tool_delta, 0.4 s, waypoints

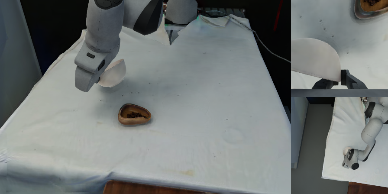R -154 439 679, -24 94 26, -39 16 -91, 4. Camera 516, -1 61 80, 100 1 0

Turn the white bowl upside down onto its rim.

R518487483494547492498
